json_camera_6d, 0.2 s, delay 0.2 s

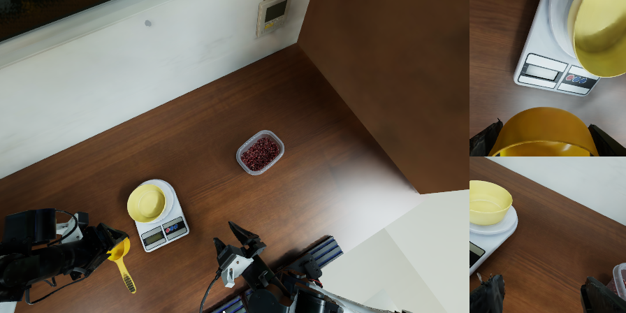R -26 195 515, -64 -59 50, 64 -76 -9, 48. L -313 229 533, 29 17 94, 65 -76 -6, 62. Camera 737, 0 -29 -96
{"right": {"position": [-0.026, 0.195, 0.515], "rotation": [-0.433, -0.265, -0.862, 0.639, -0.764, -0.087], "gripper": 0.048}, "left": {"position": [-0.313, 0.229, 0.533], "rotation": [-0.704, -0.630, 0.327, 0.650, -0.757, -0.059], "gripper": 0.062}}

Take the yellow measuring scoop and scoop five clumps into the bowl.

{"right": {"position": [-0.034, 0.200, 0.493], "rotation": [-0.521, -0.215, -0.826, 0.607, -0.773, -0.182], "gripper": 0.048}, "left": {"position": [-0.262, 0.189, 0.533], "rotation": [-0.792, -0.470, 0.390, 0.475, -0.875, -0.091], "gripper": 0.021}}
